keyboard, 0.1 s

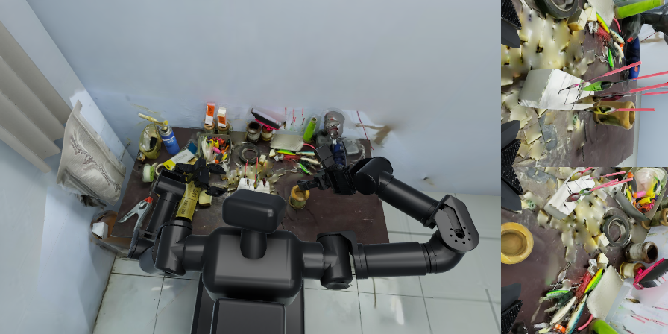R 244 1021 550, -31 81 49, 85 0 53, 82. L -97 1186 606, 86 51 6, 8 -1 -100, 82. Camera 1260, 1 86 50, 100 -1 0

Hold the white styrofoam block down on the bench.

L> d5 f1 w1 e2
